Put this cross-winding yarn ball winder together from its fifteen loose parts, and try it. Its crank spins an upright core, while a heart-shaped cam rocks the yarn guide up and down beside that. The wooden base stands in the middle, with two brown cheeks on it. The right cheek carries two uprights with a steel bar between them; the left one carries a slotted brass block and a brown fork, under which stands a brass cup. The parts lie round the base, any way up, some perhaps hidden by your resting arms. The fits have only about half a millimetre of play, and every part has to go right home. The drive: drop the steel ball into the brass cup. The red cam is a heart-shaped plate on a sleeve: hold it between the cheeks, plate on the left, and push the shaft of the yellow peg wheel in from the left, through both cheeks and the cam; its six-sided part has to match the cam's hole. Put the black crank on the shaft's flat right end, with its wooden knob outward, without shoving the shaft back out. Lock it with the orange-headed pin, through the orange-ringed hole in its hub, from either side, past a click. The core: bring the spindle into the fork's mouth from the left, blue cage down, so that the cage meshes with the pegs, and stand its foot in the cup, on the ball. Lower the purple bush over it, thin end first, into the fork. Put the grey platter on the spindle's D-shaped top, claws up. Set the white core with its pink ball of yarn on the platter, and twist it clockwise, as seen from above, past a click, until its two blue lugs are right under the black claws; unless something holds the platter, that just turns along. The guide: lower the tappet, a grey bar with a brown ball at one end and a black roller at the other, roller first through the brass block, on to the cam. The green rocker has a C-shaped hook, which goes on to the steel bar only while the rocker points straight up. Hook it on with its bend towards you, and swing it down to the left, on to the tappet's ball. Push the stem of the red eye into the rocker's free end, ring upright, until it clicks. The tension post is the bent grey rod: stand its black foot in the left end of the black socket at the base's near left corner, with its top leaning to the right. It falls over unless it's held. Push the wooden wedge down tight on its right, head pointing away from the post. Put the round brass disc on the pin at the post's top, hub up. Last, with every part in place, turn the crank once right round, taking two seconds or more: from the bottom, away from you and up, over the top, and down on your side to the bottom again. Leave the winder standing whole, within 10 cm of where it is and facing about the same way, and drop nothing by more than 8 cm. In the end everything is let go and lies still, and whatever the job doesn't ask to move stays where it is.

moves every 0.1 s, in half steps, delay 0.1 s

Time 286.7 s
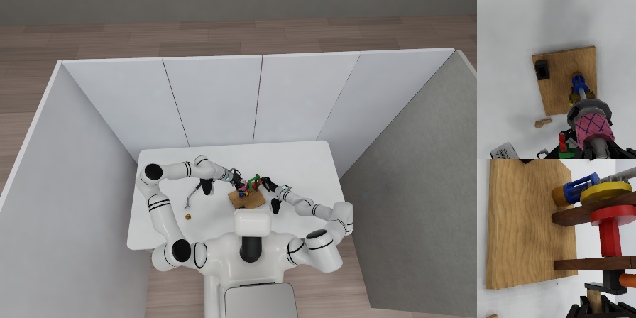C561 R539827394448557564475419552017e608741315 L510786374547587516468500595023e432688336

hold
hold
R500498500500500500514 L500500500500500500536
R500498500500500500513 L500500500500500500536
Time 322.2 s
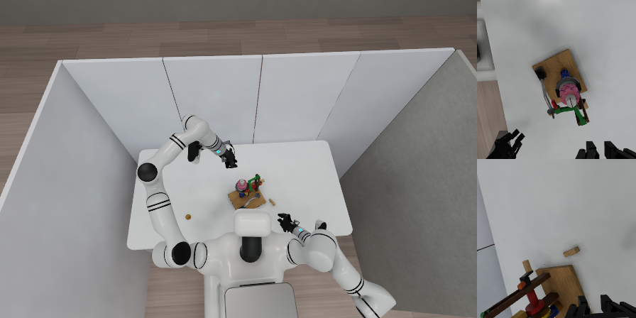C561 R557810336460566564495567426021e610728242 L502744377542591502498499600016e436675333

R509516507487530522500
R511520512487528524500
R509522519488524527500
R509522525488522529500
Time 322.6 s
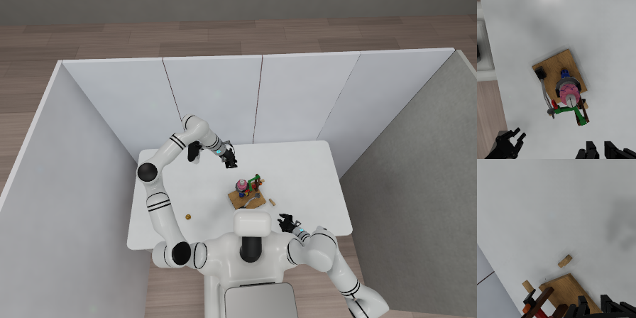C561 R559814338462566565467556424021e607731241 L502744377542591502498499600016e436675333

R507528525488520529500e541510552
R506528527490518529500e560500577
R506530527490518529500
R504530527490514527500
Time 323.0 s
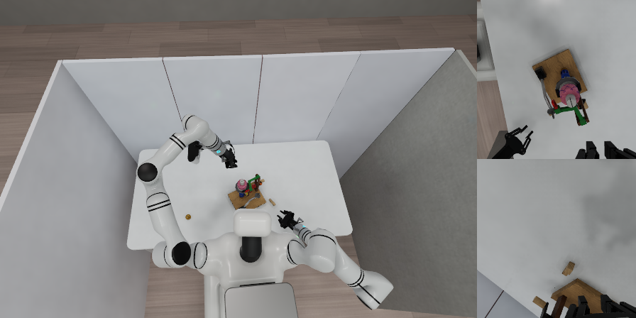C561 R560819344458562566443539428021e616732254 L502744377542591502498499600016e436675333

R505530525490516529500e551490632
R507528523490514527500e528498609
R505520511494506513500
R502516512497506510500
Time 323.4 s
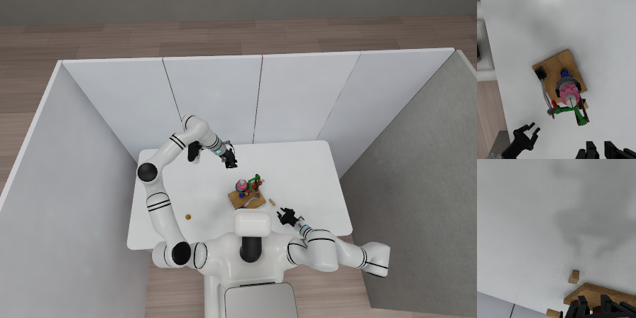C561 R561824349454558567428520433021e625731275 L502744377542591502498499600016e436675333

R498514514496510518500
R498512514496506516500
R501512510496506512500
R499506508499504506500e493512495
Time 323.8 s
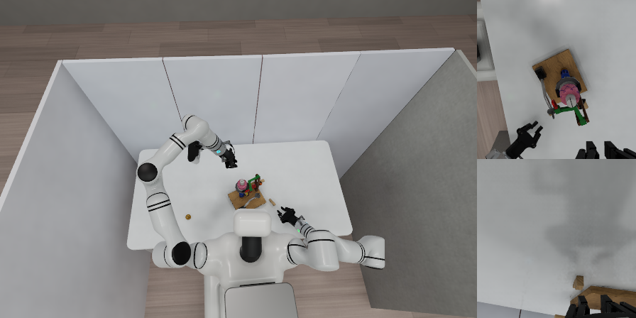C561 R562827352452555568422509438021e624733281 L502744377542591502498499600016e436675333

R497508506497504508500e493512493
R502510512496508512500
R502510514497506510500
R497506508499502506500
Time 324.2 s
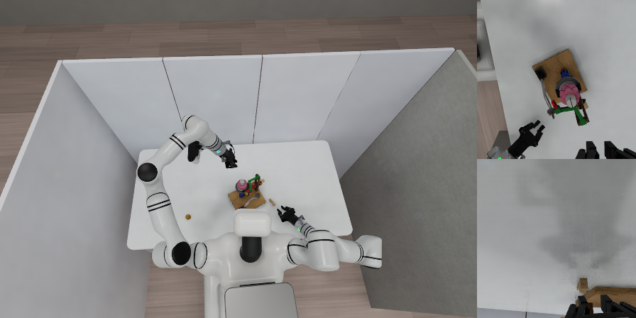C561 R562828353451554569419502441021e623735282 L502744377542591502498499600016e436675333

R497502504
hold
R496500499
R496500499
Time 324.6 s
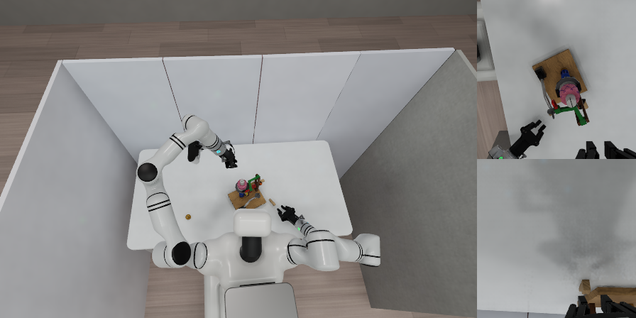C561 R562829354451553569419501441021e623736283 L502744377542591502498499600016e436675333

R496500499
hold
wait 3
R490510513
R480518526
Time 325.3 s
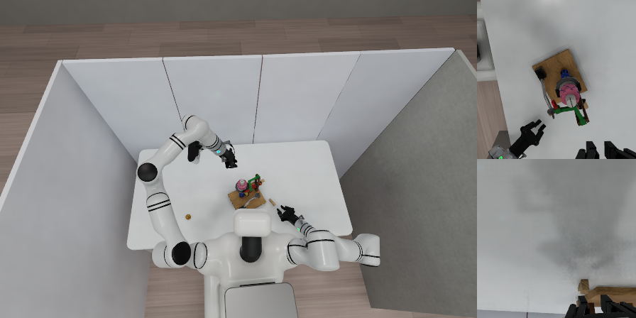C561 R561829354451553569419501441021e622736283 L502744377542591502498499600016e436675333

R487512520
R491512519
R491516521
R487514522
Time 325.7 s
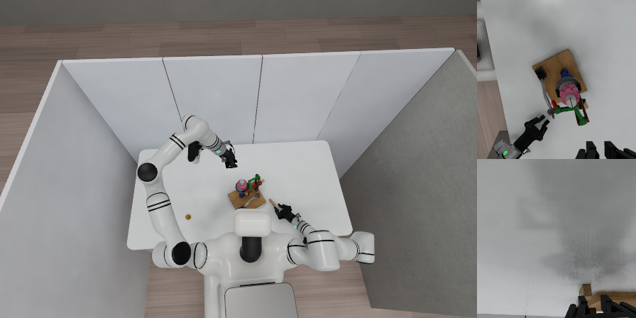C561 R558832358450553569419501441021e620740286 L502744377542591502498499600016e436675333

R494508515
R496508512
R496508512
R494506511
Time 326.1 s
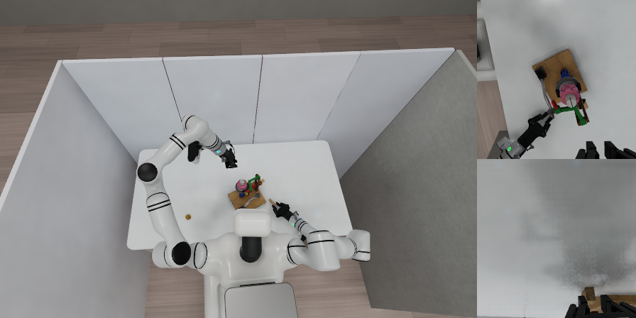C561 R556834360450553569419501441021e618742288 L502744377542591502498499600016e436675333

R496506512
R496508512
R494508511
R497504510
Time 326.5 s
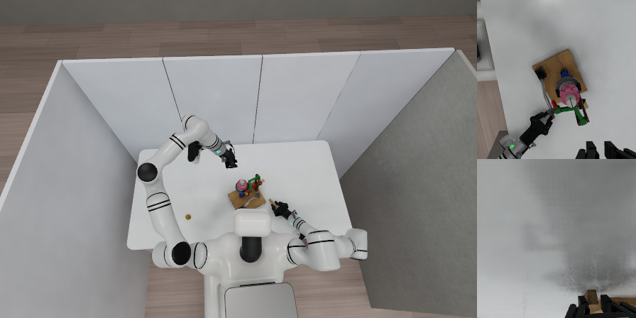C561 R555836362450553569419501441021e616743290 L502744377542591502498499600016e436675333

R501502506
R504502503
R502500502498502500479
R500498502500502500479
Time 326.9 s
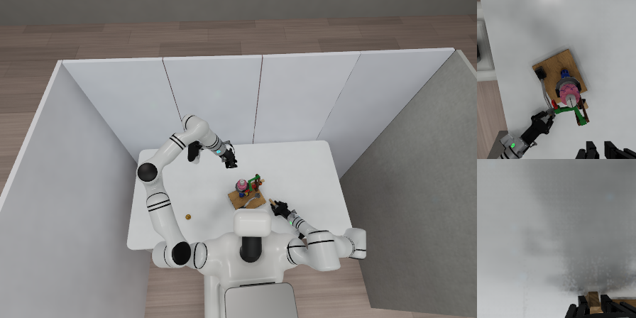C561 R555836363451553569419501441016e616744290 L502744377542591502498499600016e436675333

R500498502500500500490
R502500500500500500490
R502500500500500500490
hold
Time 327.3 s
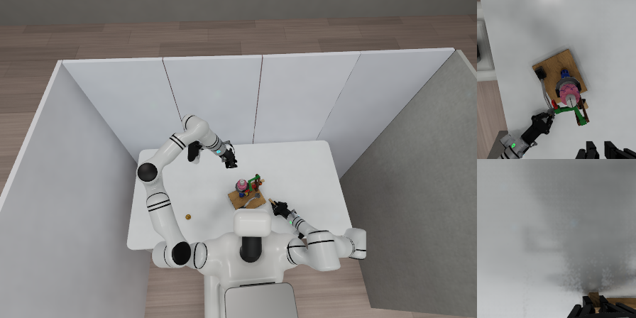C561 R555836363451553569419501441011e616744290 L502744377542591502498499600016e435675333

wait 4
L504518482500496498507
L510536467501492496507
L508550453501490496505
L509552451503488496500
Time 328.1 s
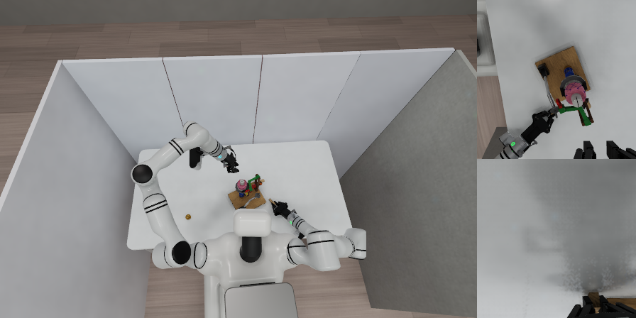C561 R555836363451553569419501441011e616744290 L504748373544590505492499600022e431676331

L509552449503490496500
L510554453501490494500
L512558457501490494500
L512560457501490496500
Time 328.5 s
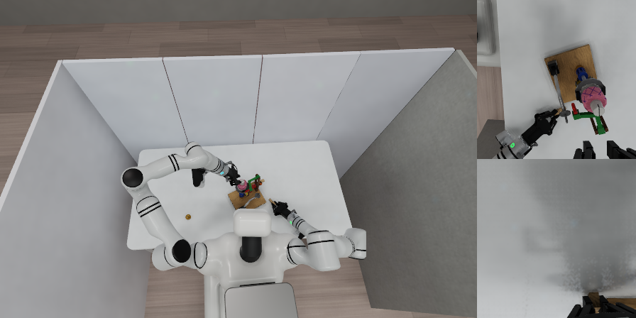C561 R555836363451553569419501442011e616744290 L507761363546588511481498598023e424676328

L508536469
L507538475501496496500
L511554479501488494500
L513570463499490494500
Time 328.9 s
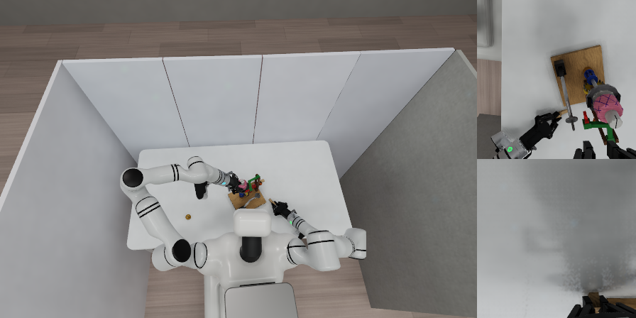C561 R555836363451553569419501442011e616744290 L508769359548587515475497597023e424677328

L512540473
L513542478498498498500
L513558492501490496500
L515572476499492496500e499576524
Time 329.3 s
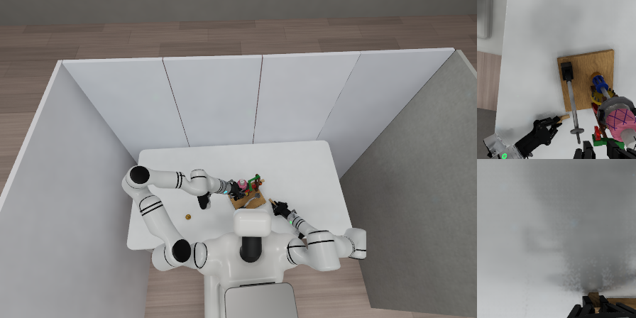C561 R555836363451553569419501442011e616744290 L510779357549585519468497595023e426680330

L509546479e490562515
L508550485497496496500
L510562499501492494500
L509576491497488496500
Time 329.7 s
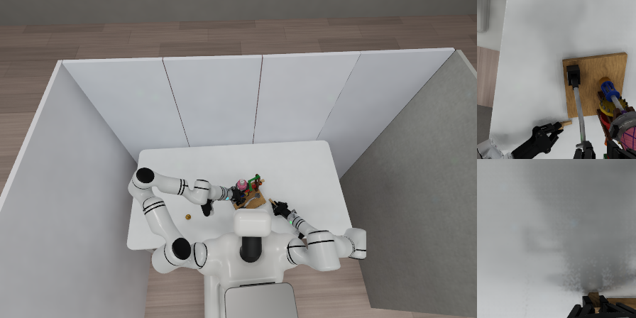C561 R555836363451553569419501442011e616744290 L512790355551583522464497593023e425693333

L507548491496492497500
L507548493499494496500
L510556501501490496500
L505554493496490497500
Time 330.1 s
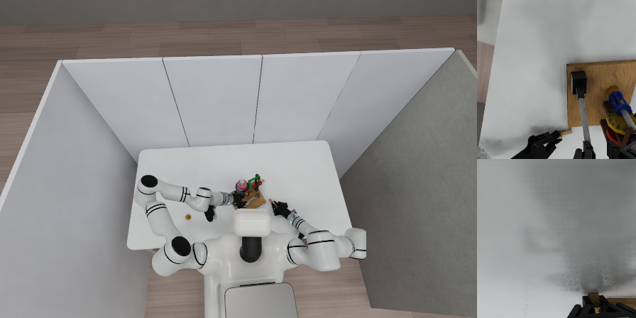C561 R555836363451553569419501442011e616744290 L513803355551582526457498590023e424710333

L512540498
L512536504498496498500
L514532502e506546489
L508520497e501532490
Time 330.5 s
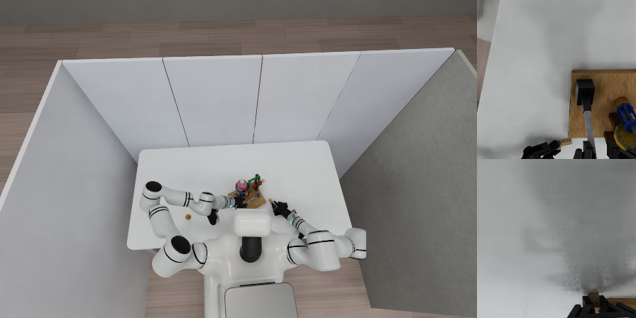C561 R555836363451553569419501442011e616744290 L515811355552581527455499589023e425719331

L508516501
L507516505
L510514503
L508510501
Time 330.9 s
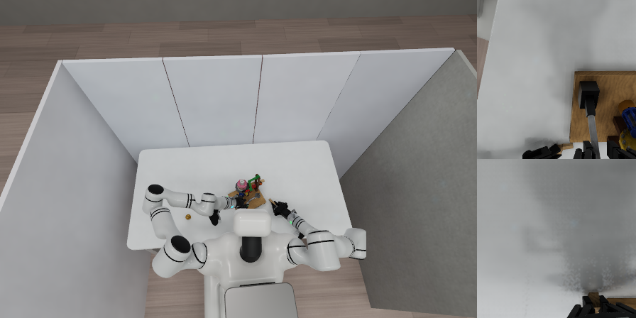C561 R555836363451553569419501442011e616744290 L516813356552581527454500589023e426723330

L508510501
L508512503
L510512503
L508510501
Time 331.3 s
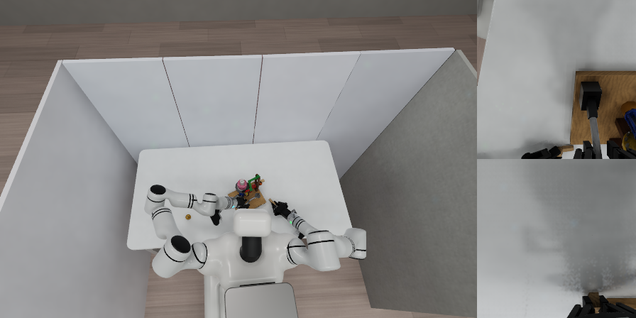C561 R555836363451553569419501442011e616744290 L517815357552581527454500589023e428724331

L506506501
hold
L502502498500500500478
L502500498500500500478
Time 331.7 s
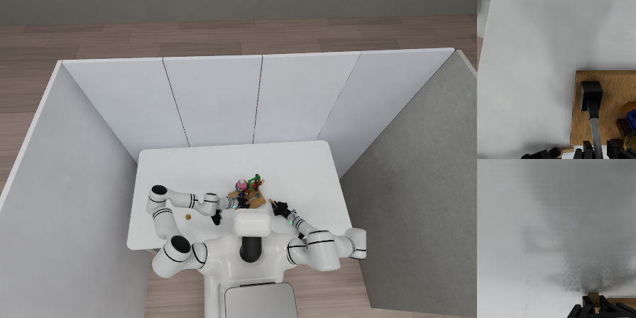C561 R555836363451553569419501442011e616744290 L518816357552581527454500589017e429725331

L500500498500500500489
L500500500500500500492
L500500500500500500492
L500500500500500500492
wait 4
L496498497505500493493
L494498497508500487493
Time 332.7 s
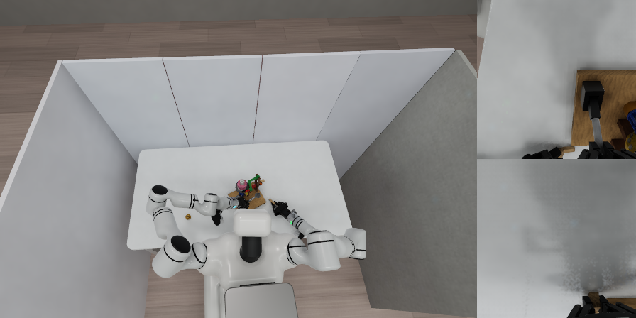C561 R555836363451553569419501442011e616744290 L518816356553580528455499589009e427727328

L490498497506498483492
L487496494508498483492
L485496494508498483492
L483498494509500481492
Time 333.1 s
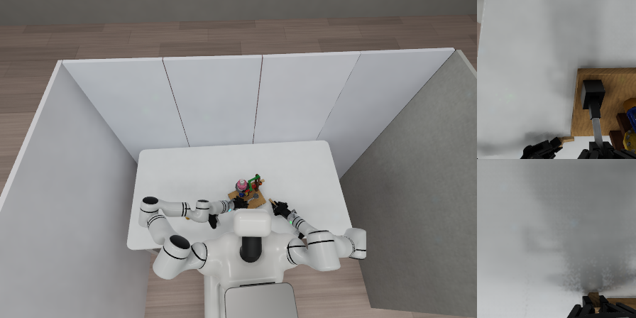C561 R555836363451553569419501442011e616744290 L517815356561572532455499589009e420732320

L483500494509500481492
L481502493506498483492
L488502496503498490492
L488502496504498488492
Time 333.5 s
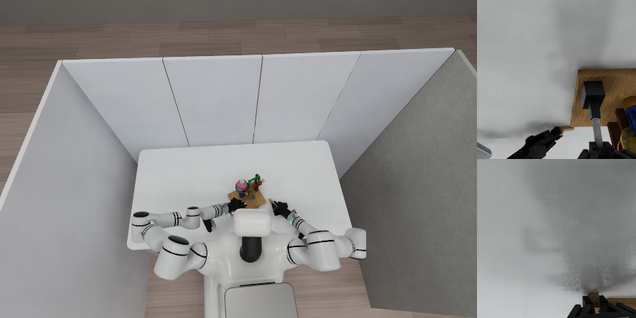C561 R555836363451553569419501442011e616744290 L515814355570562536455499589009e413738308

L487500494508498485492
L489504494505498491492
L490502497503498490492
L488500496506500487492
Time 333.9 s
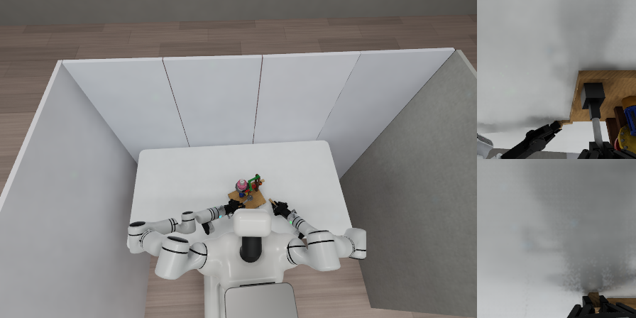C561 R555836363451553569419501442011e616744290 L513814354575554539454499589009e411741300

L492502497503500490492
L496504499
hold
hold
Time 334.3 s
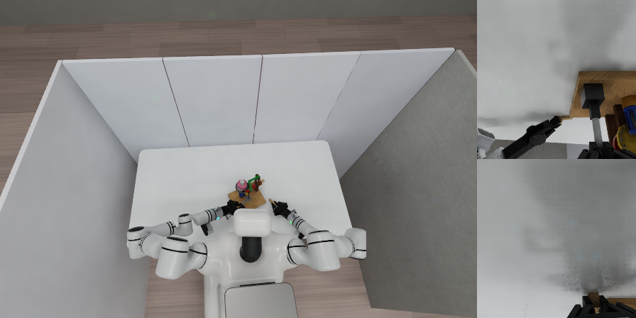C561 R555836363451553569419501442011e616744290 L512814353577549540454500589009e411742296

hold
R498490500
R498480500
R500464500
R502452500
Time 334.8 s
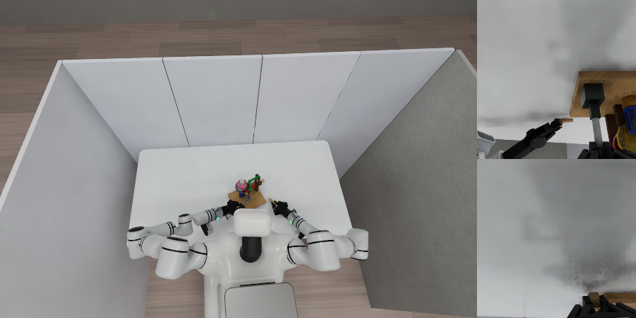C561 R555833363451553569419501441011e617742289 L512814353577549540454500589009e411743296

R510436517502506502490
R516426532506512503490
R527420552509516505490
R536418565511520508490
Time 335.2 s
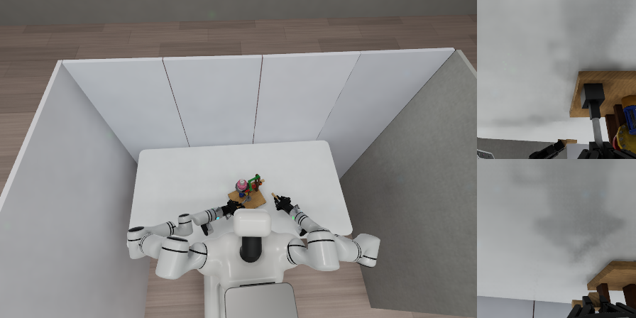C561 R557820368454551573416502446011e621738282 L512814353577549540454500589009e411743296

R542416574513522506490
R541418572513524508490
R538416574513522508490
R540414574513524508490e511490522
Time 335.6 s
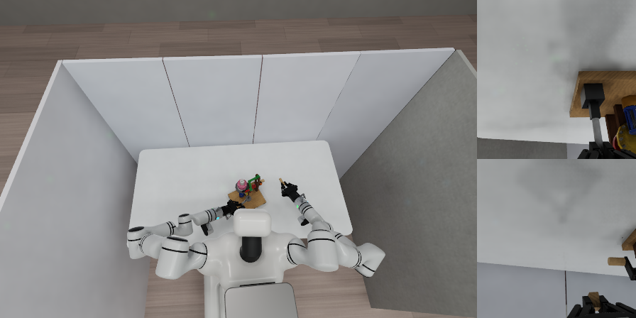C561 R566804383465542583409503460011e620738276 L512814353577549540454500589009e411743296

R546412575513526508490e534462559
R547420573512524504490e530462563
R551422569512524504490
R554424566511526506490
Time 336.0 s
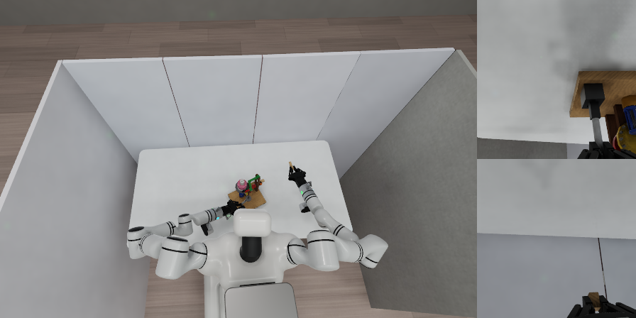C561 R577788398480534592402500479011e623735283 L512814353577549540454500589009e411743296

R564426561511530506490
R573428560511534508490
R566442549509530507490
R555452538507526505490
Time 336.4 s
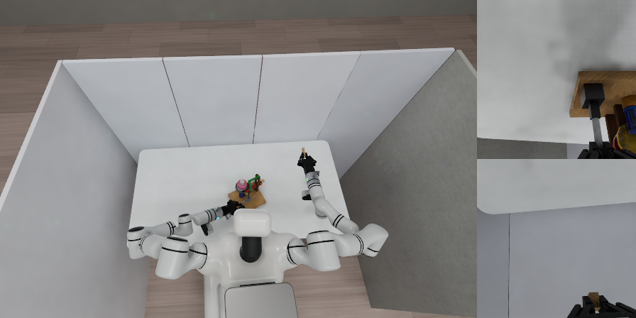C561 R591775410500527596400495501011e624732292 L512814353577549540454500589009e411743296

R554462532505524505490
R557466530505526507490
R563472527503530508490e486512526
R546478518503522508490
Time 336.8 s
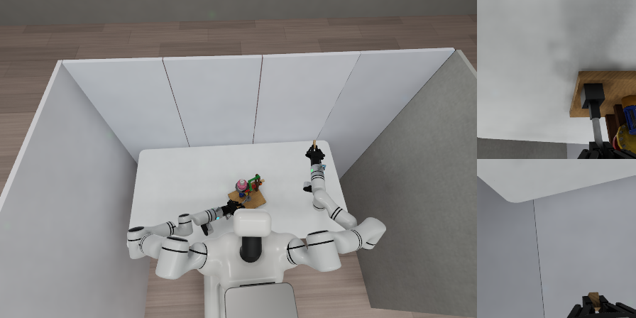C561 R605767417520525595403490523011e623732299 L512814353577549540454500589009e411743296

R547484514501526510490
R561492512496534512490
R562494506496534514490
R559504498494534515490
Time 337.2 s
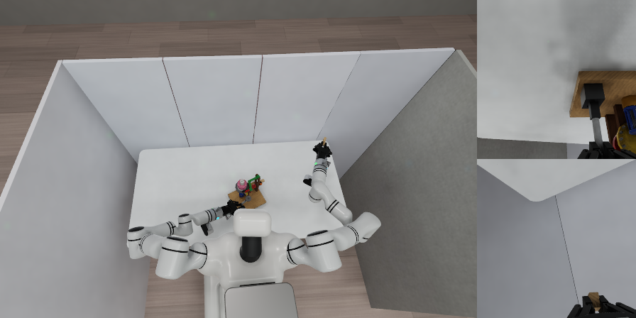C561 R615766419535529589410483541011e620734304 L512814353577549540454500589009e411743296

R550518489490534517490
R538524485490532517490
R527534479487530518490
R518540474485528520490
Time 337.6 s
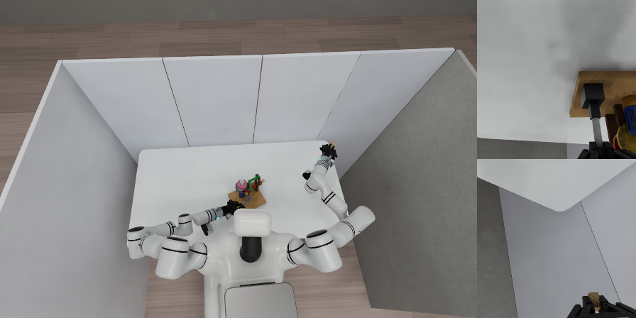C561 R625772415552543574428477565011e615735312 L512814353577549540454500589009e411743296

R502546468483526522490
R493552465481526522490e466516528
R480554465481520522490e467518524
R473556462481518524490
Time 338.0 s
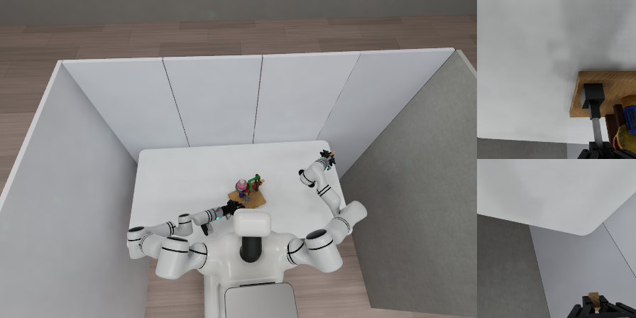C561 R624783408556560557444476580011e610736317 L512814353577549540454500589009e411743296

R481538473486512516490
R475534476488510517490
R464544467483512520490
R466538471486510516490
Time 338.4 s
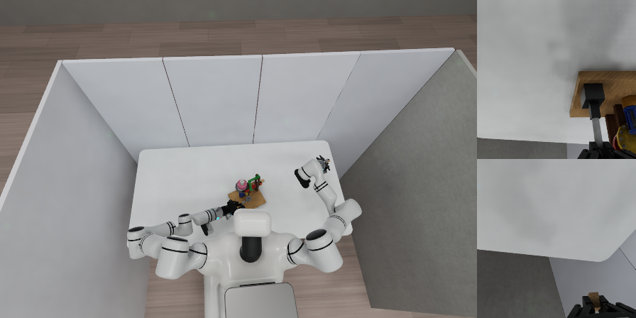C561 R620790402552572546454479586011e606738320 L512814353577549540454500589009e411743296

R463534473488508517490
R452538467485508520490
R451536471485506520490
R449532473485504520490
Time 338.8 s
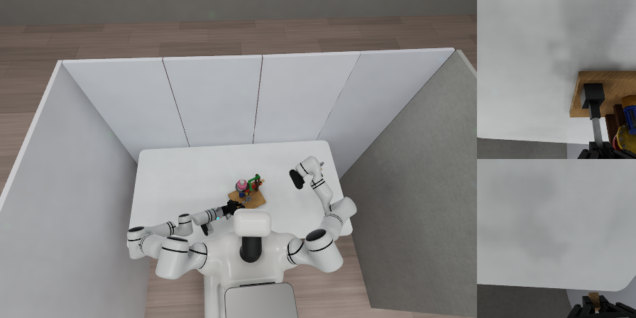C561 R611798395544583535461483591011e602739322 L512814353577549540454500589009e411743296

R445530470483504520490
R440530470485504520490
R464518483492502511490e479512503
R462518481490502513490e477512503
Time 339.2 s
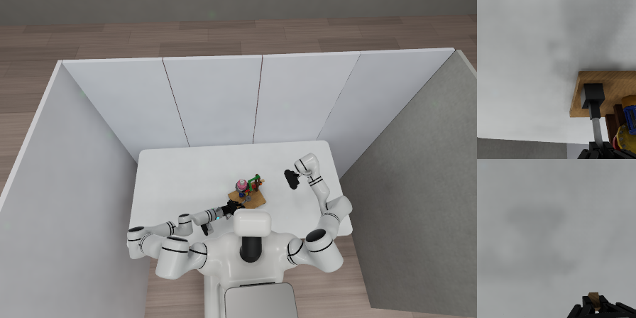C561 R601804390534591525465487593011e599739325 L512814353577549540454500589009e411743296

R445524474487502518490
R433528471485500520490
R456518480490500513490
R456516482492500513490
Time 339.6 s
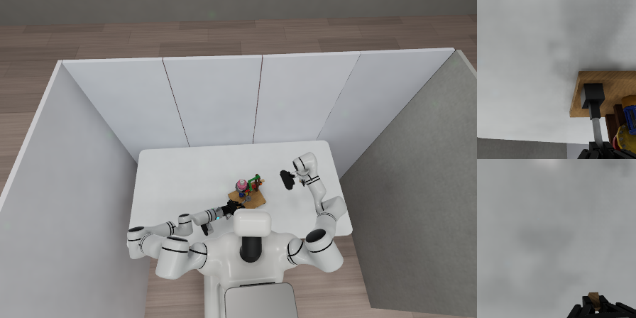C561 R590808385523596517467492594011e595741325 L512814353577549540454500589009e411743296

R443520474487500518490
R433522471485500520490
R458514482492500513490
R454512482492500515490
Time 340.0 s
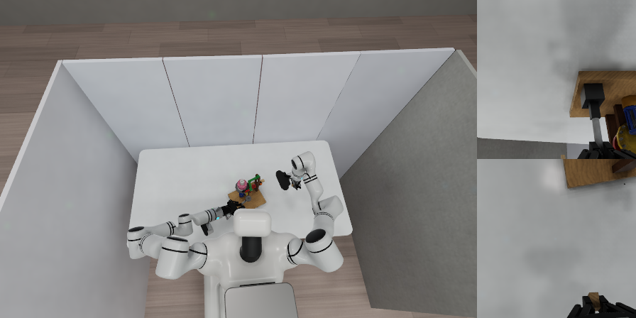C561 R580812380512599509468495595011e592742326 L512814353577549540454500589009e411743296

R441514474489498519490
R431516471487498520490
R454512482490498515490
R452508483492498515490
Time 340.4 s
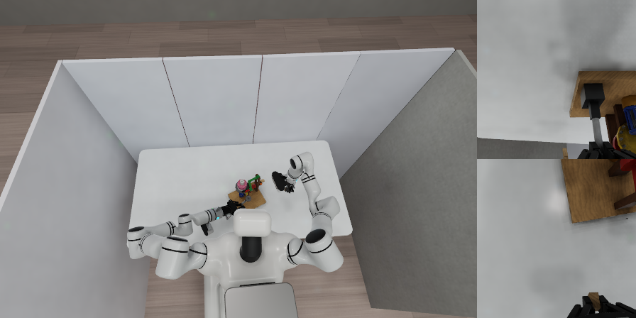C561 R568815375499600500467499594011e588743326 L512814353577549540454500589009e411743296

R438508478491498519490
R427510474489496523490
R454506484492498515490
R453504486494498515490
